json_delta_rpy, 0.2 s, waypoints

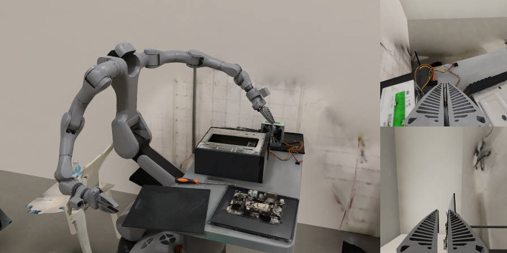R 214 -532 37, 96 -27 0, 0 0 -100, 20. L 768 403 201, 65 -18 -74, -28 -96 -1, 5. Camera 955 -1606 884, -32 88 -34, 94 34 0

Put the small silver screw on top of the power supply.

{"right": {"position": {"x": -0.2, "y": -0.2, "z": 0.1}, "rotation": {"roll": -0.1, "pitch": 0.0, "yaw": 0.0}}, "left": {"position": {"x": -20.8, "y": 112.4, "z": 9.3}, "rotation": {"roll": -1.3, "pitch": -3.1, "yaw": 9.0}, "grip": 0.01}}
